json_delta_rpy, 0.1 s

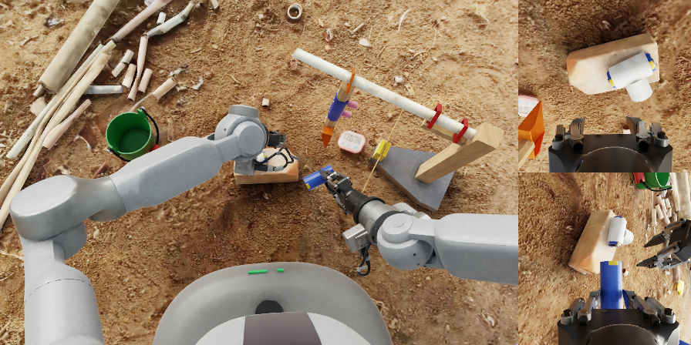R 405 -134 236, 59 36 -72, 60 40 69, 32. L 527 -7 182, 32 -22 -92, 22 96 -15, 60. Camera 148 25 1255, 26 0 -97, -2 -100 0

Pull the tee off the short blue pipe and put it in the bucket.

{"right": {"grip": 0.00}, "left": {"position": {"x": -2.0, "y": 7.1, "z": -3.4}, "rotation": {"roll": 1.2, "pitch": 1.5, "yaw": 3.6}}}
